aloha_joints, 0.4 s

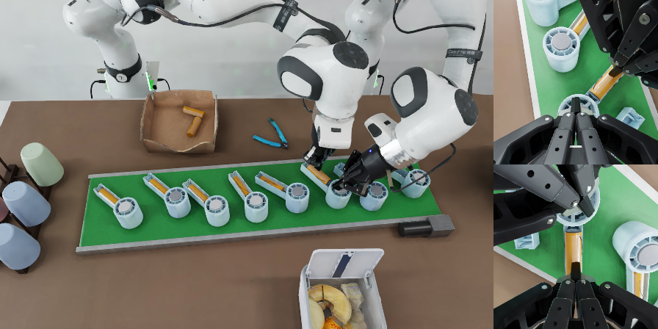R joints 45 44 7 -64 -6 109 15, 485 175 99, 1 0 -100, 62 -78 1, 0. L joints 40 19 -55 -121 -19 132 101, 549 218 97, -7 -48 -87, -99 16 -1, 0. Camera 1055 -47 880, -59 4 -80, 4 100 2
[0.693, 0.330, -0.961, -2.107, -0.335, 2.297, 1.766, 0.00, 0.784, 0.775, 0.125, -1.117, -0.112, 1.901, 0.259, 0.00]

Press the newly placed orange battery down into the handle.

[0.685, 0.325, -0.951, -2.123, -0.317, 2.306, 1.755, 0.00, 0.785, 0.827, 0.126, -1.089, -0.110, 1.919, 0.258, 0.00]
